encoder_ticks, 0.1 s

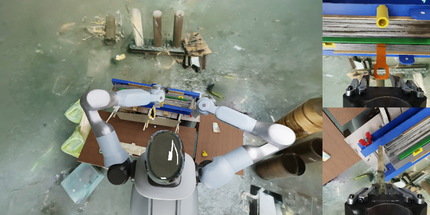R joints 64 31 -88 124 -14 -20 -70, 494 -237 753, 55 -11 -82, 60 74 30, 14. L joints 113 68 -78 -103 26 -2 43, 615 22 751, 69 -13 -71, 18 98 0, 44. Camera -101 0 1794, 46 3 -88, 4 -100 -2
2775,2397,1048,3456,1891,1820,1251,14,3333,2825,1156,871,2343,2029,2536,44

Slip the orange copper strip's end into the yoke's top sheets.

2774,2244,1046,3464,1959,1843,1251,0,3330,2833,1145,915,2316,1974,2533,42
